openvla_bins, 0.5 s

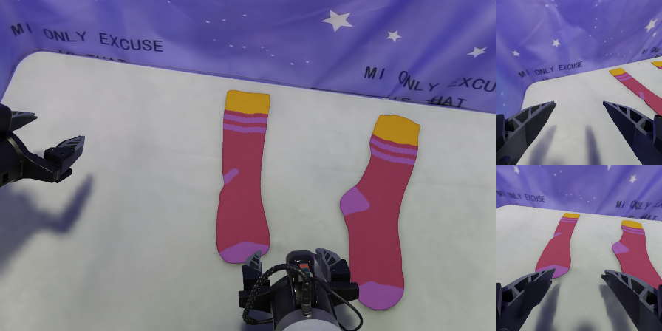R 58 131 771, -6 -41 91, 100 -5 4, 79. L -277 -50 783, 35 -38 86, 90 40 -19, 79. Camera 798, 0 -47 -88

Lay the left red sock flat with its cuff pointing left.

128 128 128 128 128 128 255 159 105 127 140 139 138 253
